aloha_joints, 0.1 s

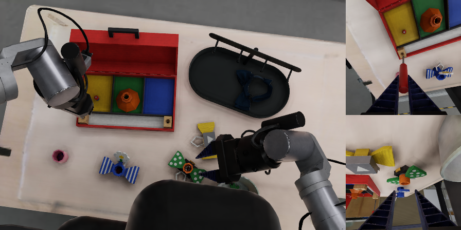R joints -18 -29 30 -81 -73 70 -3, 224 -54 70, -17 60 -78, -96 -28 -1, 41. L joints -64 69 -84 -100 79 62 53, 312 285 152, -4 2 -100, -24 -97 0, 18. Camera 137 10 1222, 18 2 -98, 14 -99 0
[-1.123, 1.202, -1.463, -1.739, 1.377, 1.088, 0.933, 0.17, -0.307, -0.501, 0.531, -1.418, -1.269, 1.224, -0.049, 0.40]

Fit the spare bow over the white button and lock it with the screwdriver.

[-1.121, 1.203, -1.457, -1.737, 1.380, 1.086, 0.934, 0.00, -0.308, -0.499, 0.531, -1.413, -1.272, 1.225, -0.052, 0.41]
